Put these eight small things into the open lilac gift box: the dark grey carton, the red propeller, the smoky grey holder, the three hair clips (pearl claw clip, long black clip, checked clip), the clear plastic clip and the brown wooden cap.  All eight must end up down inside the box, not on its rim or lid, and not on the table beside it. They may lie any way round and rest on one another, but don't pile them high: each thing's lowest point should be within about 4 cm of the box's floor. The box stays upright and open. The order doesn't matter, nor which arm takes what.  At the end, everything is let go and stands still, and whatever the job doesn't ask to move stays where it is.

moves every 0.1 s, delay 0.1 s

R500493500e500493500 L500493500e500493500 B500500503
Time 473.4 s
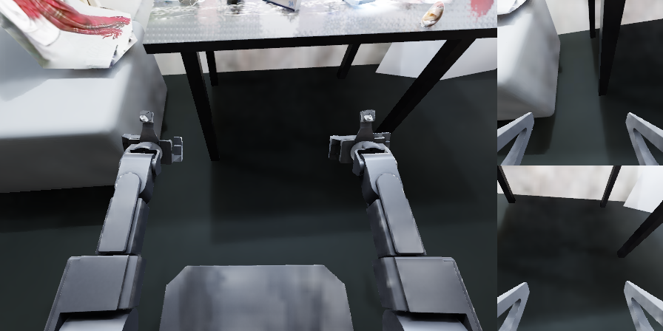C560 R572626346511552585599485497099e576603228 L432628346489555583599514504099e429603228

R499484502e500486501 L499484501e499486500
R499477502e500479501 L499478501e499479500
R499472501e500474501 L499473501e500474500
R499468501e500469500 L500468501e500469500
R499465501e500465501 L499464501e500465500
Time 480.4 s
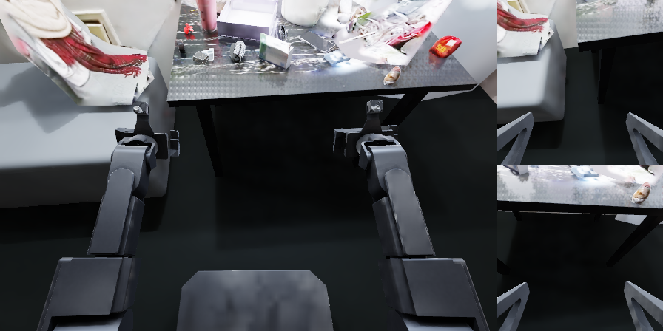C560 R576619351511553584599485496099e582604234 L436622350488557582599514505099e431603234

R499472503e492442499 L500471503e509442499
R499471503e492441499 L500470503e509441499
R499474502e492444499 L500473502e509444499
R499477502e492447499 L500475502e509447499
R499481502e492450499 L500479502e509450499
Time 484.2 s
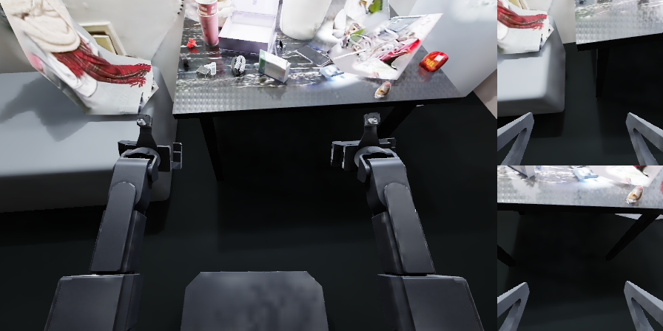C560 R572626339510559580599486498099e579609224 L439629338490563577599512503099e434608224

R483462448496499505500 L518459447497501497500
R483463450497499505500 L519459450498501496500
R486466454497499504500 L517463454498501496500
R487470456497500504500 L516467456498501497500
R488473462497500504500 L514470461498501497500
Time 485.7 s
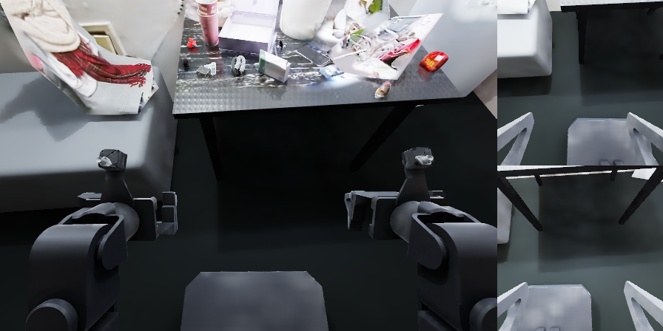C560 R560601291501576565600499500099e574604193 L453602290498577564600501502099e441604191

R497497499 L504497496
R497498499 L503497498
R497498499 L503498498
R497498499 L503497498
R498499499 L503497498
R498499499 L503497498
R498499499 L503497498
R498499499 L503497498
R498499499 L502498498
R498499500
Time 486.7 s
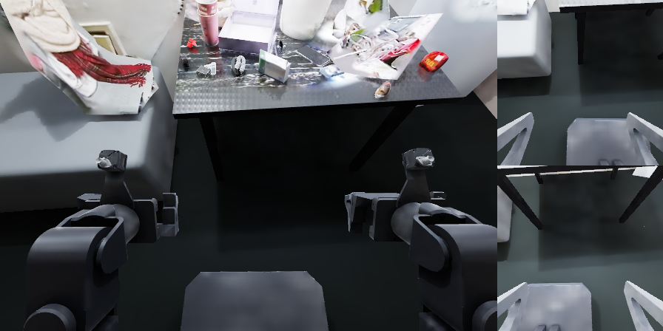C560 R560601290501577564600499501099e574604193 L454601289499576565600500502099e442604191

hold
hold
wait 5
B505498501
B509496502
B514495502
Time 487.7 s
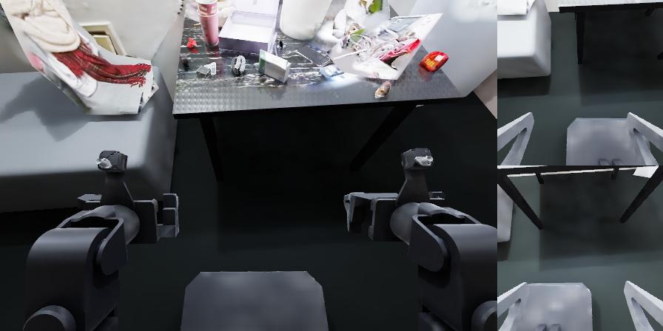C560 R559601290500577564600499501099e574604193 L454601289499576565600500502099e442604191

B518493503
B519492503
B519492503
B519492503
B519492502
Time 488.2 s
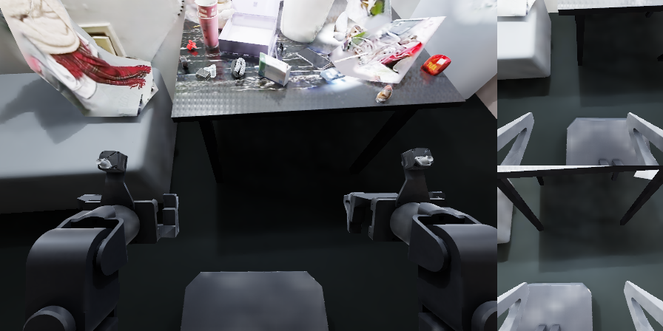C560 R561599289500577564600499500099e575603191 L456600288499576565600500501099e443603189

B519492502
B519492503
B519492503
B519492503
B519492503
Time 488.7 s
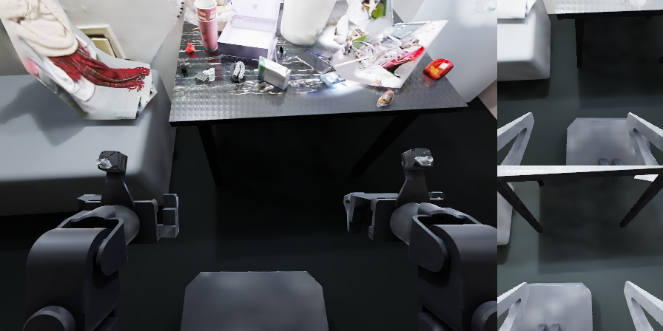C561 R552598290501577564600499499099e565601192 L447598290500576565600500500099e433601191

B519492503
B519492502
B519492503
B519492503
B519492503
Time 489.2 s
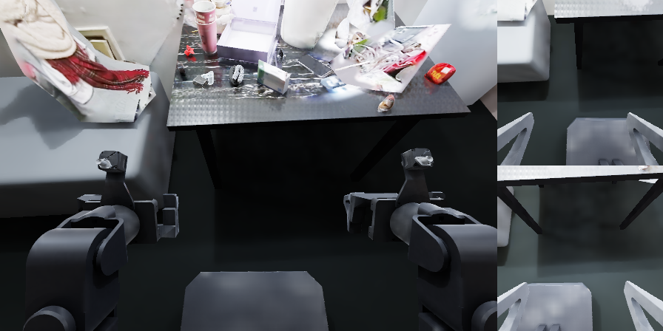C560 R559598290500577564600499501099e573602193 L454598289499576565600500501099e441601191

B519492503
B519492503
B519491503
B519491503
B519491502
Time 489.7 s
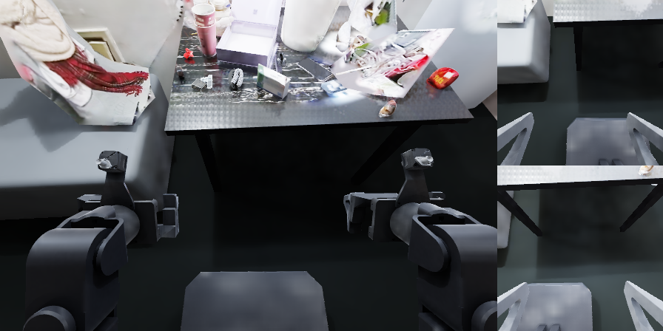C560 R557598291500577564600499501099e572601193 L452598289499576565600500502099e440601190

B519492502
B519492503
B519492503
B519492503
B519492503
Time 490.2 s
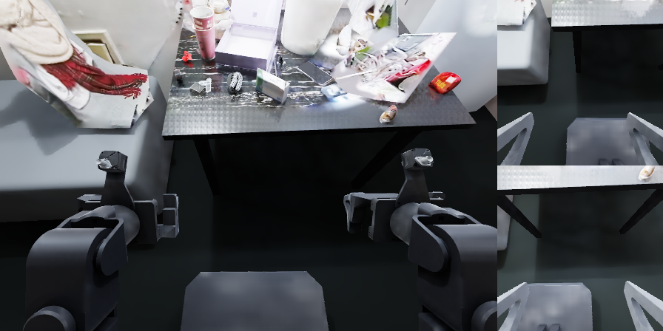C561 R558600289500577564600499500099e572604191 L453601288499576565600500501099e441604189

B519492503
B519492503
B519492503
B519492502
B519492502
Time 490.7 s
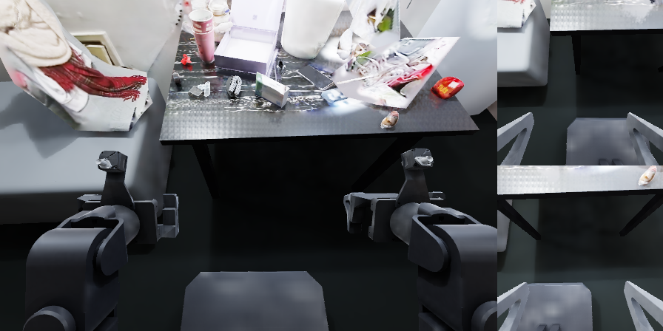C560 R556598287500577564600499500099e570602190 L451599287499576565600500501099e439602188

B519492503
B519492503
B519492503
B519492503
B519492503
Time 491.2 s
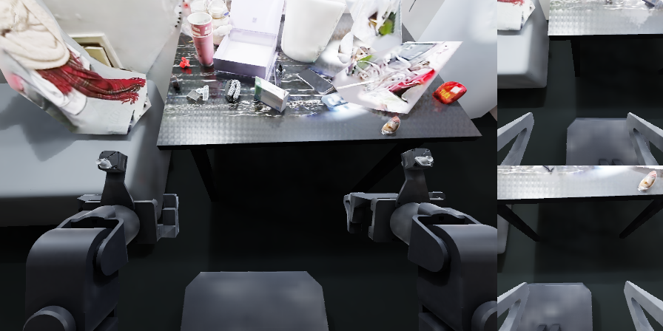C560 R560601286500577564600499501099e574604189 L455601285499576565600500501099e442604187

B519491503
B519491503
B519491503
B519492503
B519492503
